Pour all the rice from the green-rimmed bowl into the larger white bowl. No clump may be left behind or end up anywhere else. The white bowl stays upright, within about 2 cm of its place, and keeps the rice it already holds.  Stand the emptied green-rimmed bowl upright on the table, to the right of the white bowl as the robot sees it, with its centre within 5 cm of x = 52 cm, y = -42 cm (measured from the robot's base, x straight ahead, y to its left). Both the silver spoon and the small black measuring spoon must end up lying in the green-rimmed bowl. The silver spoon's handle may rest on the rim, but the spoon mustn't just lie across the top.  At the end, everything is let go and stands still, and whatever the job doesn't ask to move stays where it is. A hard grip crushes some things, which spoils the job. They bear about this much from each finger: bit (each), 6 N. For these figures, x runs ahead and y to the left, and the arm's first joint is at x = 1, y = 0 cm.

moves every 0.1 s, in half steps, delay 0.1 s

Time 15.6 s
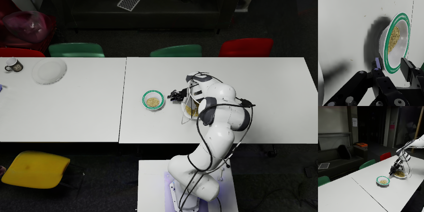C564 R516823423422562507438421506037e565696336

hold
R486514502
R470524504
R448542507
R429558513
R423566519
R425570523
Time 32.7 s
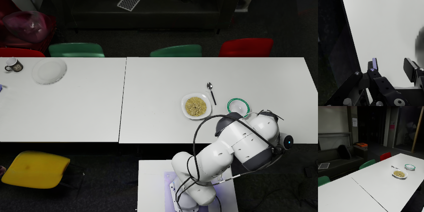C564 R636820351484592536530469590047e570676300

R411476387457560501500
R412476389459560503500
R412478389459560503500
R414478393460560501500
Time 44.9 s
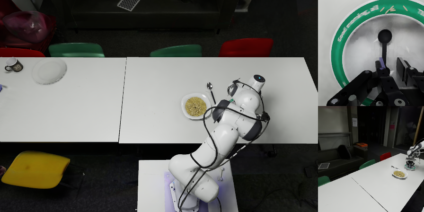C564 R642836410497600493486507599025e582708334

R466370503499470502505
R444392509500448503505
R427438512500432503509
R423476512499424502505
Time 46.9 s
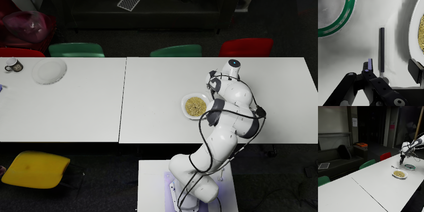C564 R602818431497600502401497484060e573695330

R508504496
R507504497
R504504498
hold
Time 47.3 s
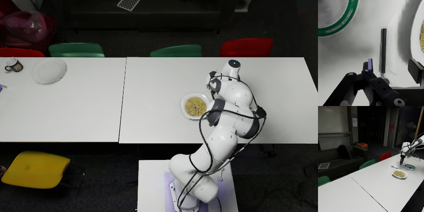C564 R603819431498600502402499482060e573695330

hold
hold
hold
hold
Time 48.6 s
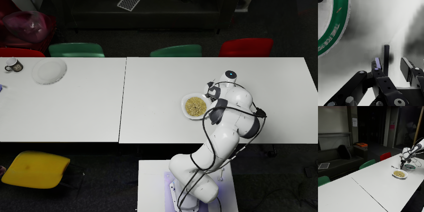C564 R602838426497600503402498482037e577702333

R508524513
R510516514
R512512514
R512512514
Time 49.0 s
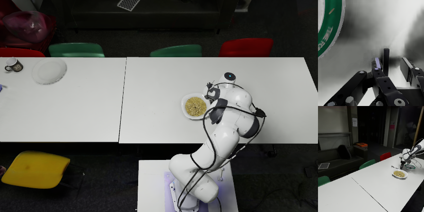C564 R602841426497600503402498482037e578704334

R514512512
R512512514
R509510511
R506508509500500497463
R504506505498500499463
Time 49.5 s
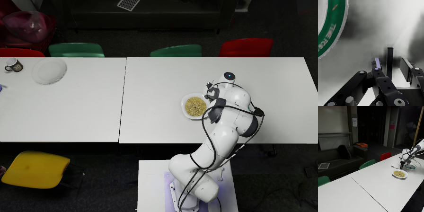C564 R603842427499600503402499482036e577705336

R502502501498500499465
R502500497498500499475
R502502494497500500484
R500502493499500502491
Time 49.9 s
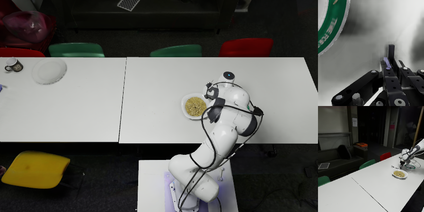C564 R603842428500600503402500482009e577705337

R499502494499500502491
R499500494499500502491
R499480494
R499460494
R499426494
R498392496
R493382495
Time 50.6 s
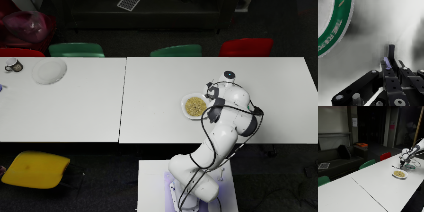C564 R604839428500600502401501483009e576704336

R487384494
R483418490
R480450486
R480476483501496506491
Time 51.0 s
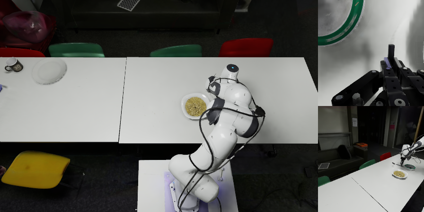C564 R606825430502600502401502484009e574698332

R480486483501496506491
R485486487
R490486493
R495488497
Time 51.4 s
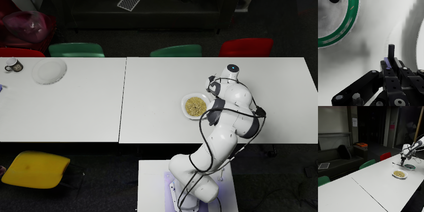C564 R604825428499600502401500483009e573696331

R497492500
hold
R502502504
R502504504
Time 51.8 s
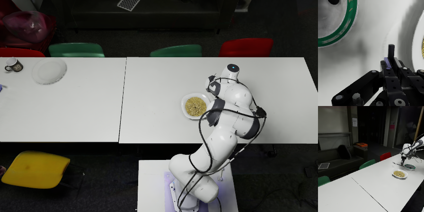C564 R603823427499600502402500482009e573694330

R502504504
R504504505
R504504505
R503504507
R503504507
R501504506
R502504504
R502504504
R500504503
R502504504
hold
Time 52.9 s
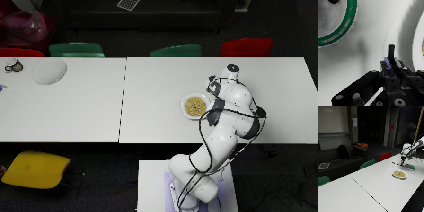C564 R603823427499600503402500482009e573695330

hold
R503498502
R503498502
hold
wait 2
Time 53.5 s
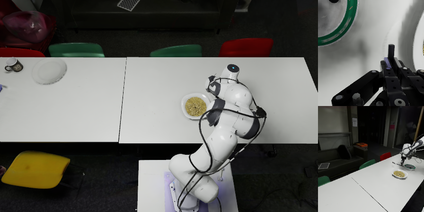C564 R603823428499600503402500482009e573695330

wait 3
R513484482496502499492
R527470463493506500492
R548450426486512500492
R564434393478516499492
R576430365473520500492
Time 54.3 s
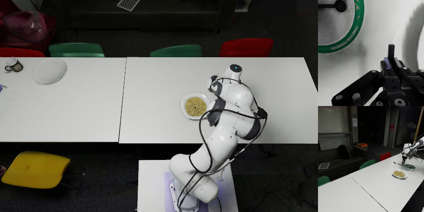C564 R608821423500600500401500486009e573694328

R576436348470524501492
R571454337467526501491
R567470334464528502492
R562482333464530502492
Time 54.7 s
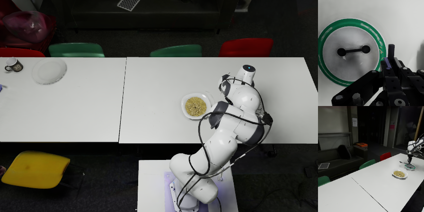C564 R623814404499599485400499499009e574689323

R561490338463532501492
R546524366470528501492
R534554397476522500492
R519574450484512498492
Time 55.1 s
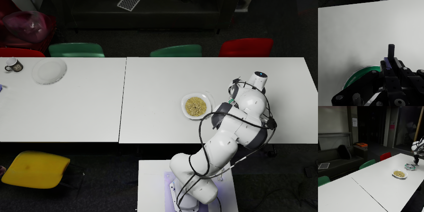C564 R633814383494595470401498513009e576689320

R505584489487506498492
R504564518492504497492
R508540533496502495492
R512520531
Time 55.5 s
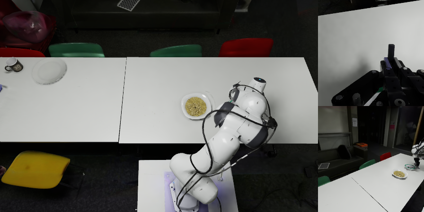C564 R634825379492593465401497516009e580694324

R513508524
R510504510
R508504503
R506502499495502497492
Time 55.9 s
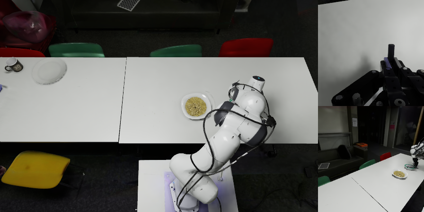C564 R635827384493594466401498516009e581697326

R505502496495502497492
R503502495495502497492
R502502494495502497491
R502502494495502497526
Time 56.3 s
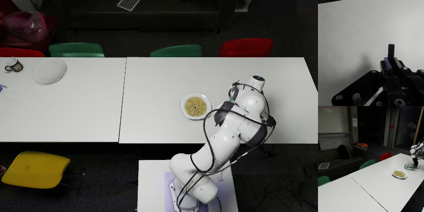C564 R635827384493594466401499517009e581697326

R499502494496502499526
R499502494497500500526
R501500498499500502517
R503496500500500500508
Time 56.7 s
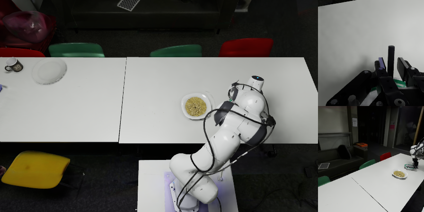C564 R635828383494593464401500517031e581698327

R502494501
R500496500
hold
hold
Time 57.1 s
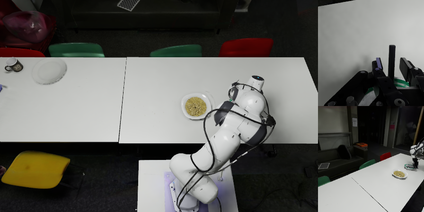C564 R636827383494593464402500517035e581698327

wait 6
R500476507
R501454516
R503410524511500498513
R502376536521500498513
R495356531541498497538
R487348518557498496529
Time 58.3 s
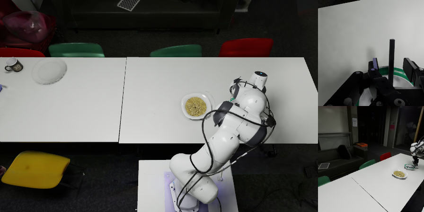C564 R638816388496595469402502518047e578693323

R486374500557498496540
R483400486550498496533
R481444482532496496525
R478478489520496497516
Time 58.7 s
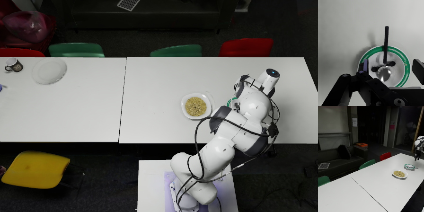C564 R639796390499600493402500519076e570681312

R480500498511496498507
R485508504509496501500
R491508506509498501500
R494504505509498501500
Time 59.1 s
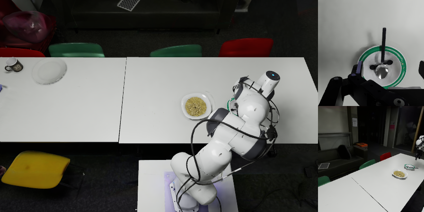C564 R637794389500600497402500518088e567678308

R495502504507498500500
R497498500
R497496500
R497496500
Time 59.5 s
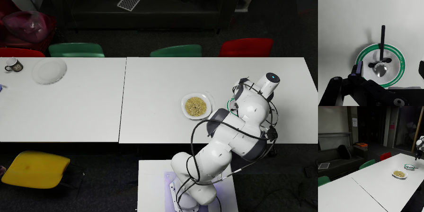C564 R637795389500600500401500517088e567677308

hold
hold
hold
hold
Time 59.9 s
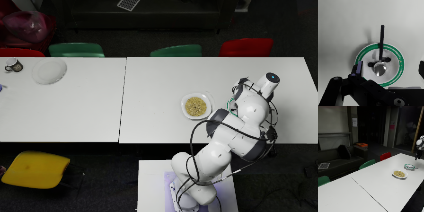C564 R636795389500600501401500517088e566677307

hold
hold
hold
hold
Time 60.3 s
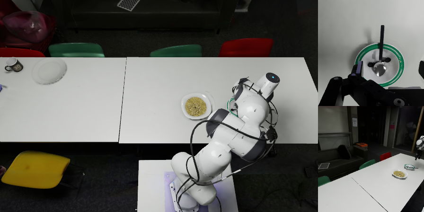C564 R636795389500600500401500517088e566677307

hold
hold
hold
hold
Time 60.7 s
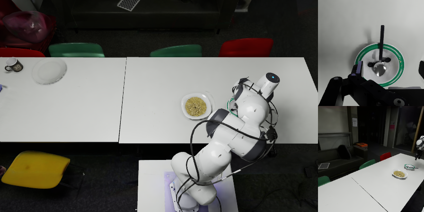C564 R636795389500600500401500517088e566677307

hold
hold
hold
hold
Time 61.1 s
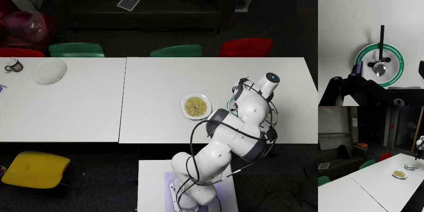C564 R636795389500600500401500517088e566677307

done
